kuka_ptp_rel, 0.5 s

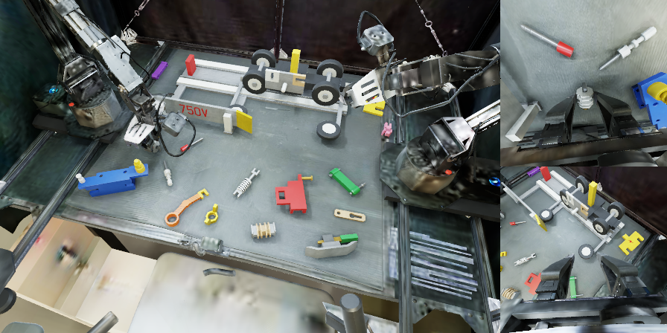R joints 23 -46 53 -45 70 81, 56 -245 207, 51 49 -71, 70 -71 1, 45. L joints -19 -6 53 1 43 -17, -71 259 23, 1 1 -100, -100 5 -1, 31. Camera -563 -161 708, 57 15 -81, 25 -97 -1

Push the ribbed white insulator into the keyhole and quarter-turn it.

R: PTP_REL {A1 0.72, A2 2.36, A3 -1.52, A4 5.25, A5 -3.26, A6 -1.15}
L: PTP_REL {A1 1.13, A2 -4.98, A3 -5.83, A4 -0.53, A5 9.15, A6 -4.99}
L: GRIP(19.3)
